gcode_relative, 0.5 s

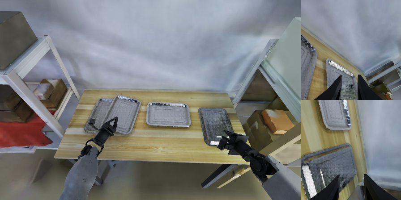R 519 -315 209, 86 23 -45, 50 -23 84, 33. L 617 251 197, 89 -45 6, -32 -54 78, 20. Base. Camera 157 61 880, 66 0 -75, 0 -100 0

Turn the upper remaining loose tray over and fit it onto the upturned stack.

T1 G91 G1 X-5.4 Y59.1 Z108.4 A15.0 B9.6 C8.3 S34.0
T2 G91 G1 X-29.1 Y20.1 Z-79.0 A-4.9 B27.7 C14.2 S24.0
